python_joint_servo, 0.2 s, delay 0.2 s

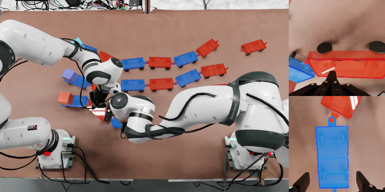R joints 84 34 -4 -103 4 137 -2, 104 120 79, -1 1 -100, 98 -19 -1, 88. L joints 8 26 -53 -141 24 113 -25, 195 328 60, -40 49 -77, -71 -70 -7, 0. Camera -93 17 1041, 34 1 -94, 0 -100 -1
right.servo_j([1.460, 0.587, -0.069, -1.797, 0.073, 2.387, -0.032])
right.gripper.move(0.088)
left.servo_j([0.139, 0.450, -0.933, -2.465, 0.417, 1.967, -0.431])
left.gripper.move(0.000)

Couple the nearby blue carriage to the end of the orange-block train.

right.servo_j([1.420, 0.422, -0.090, -1.988, 0.062, 2.413, -0.119])
right.gripper.move(0.089)
left.servo_j([0.126, 0.464, -0.913, -2.472, 0.450, 2.011, -0.455])
